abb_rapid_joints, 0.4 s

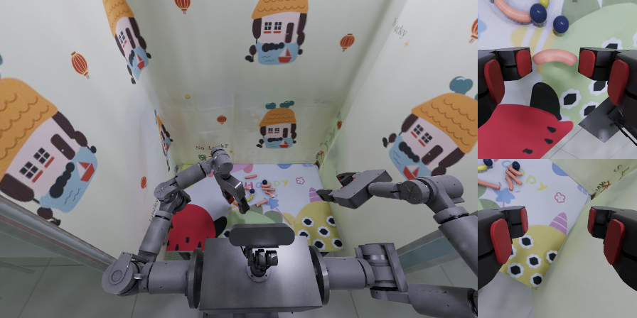R joints 104 67 90 106 -26 55 -28, 386 -401 345, 57 1 -82, 47 -82 32, 106. L joints -5 101 -17 -55 -92 98 -22, 417 55 94, -6 -18 -98, -75 -65 16, 55. Camera -124 56 1162, 65 -1 -76, -2 -100 0
T_ROB_R: MoveAbsJ [104.1,66.7,89.7,105.8,-25.8,55.1,-28.5], vmax, fine, tool0;
T_ROB_R: g_MoveTo 106.0;
T_ROB_L: MoveAbsJ [-5.5,101.4,-16.9,-55.2,-92.4,98.0,-22.3], vmax, fine, tool0;
T_ROB_L: g_MoveTo 55.2;

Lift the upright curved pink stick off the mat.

T_ROB_L: MoveAbsJ [-1.4,100.7,-28.6,-55.6,-86.6,100.9,-44.3], vmax, fine, tool0;
T_ROB_L: g_MoveTo 44.6;
